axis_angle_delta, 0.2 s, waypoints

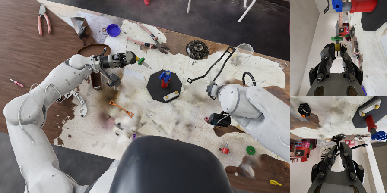R 469 -185 213, 48 6 -87, -7 100 3, 8. L 565 172 151, 35 -94 1, 2 0 -100, 16. Camera 159 27 868, 31 7 -95, 22 -98 0

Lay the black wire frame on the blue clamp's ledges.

right position: -0.5 3.4 0.1; rotation: -0.57 -0.30 0.77 1.7; gripper: 0.0
left position: 0.0 0.0 0.0; rotation: 0.18 0.88 0.44 0.1; gripper: 0.0
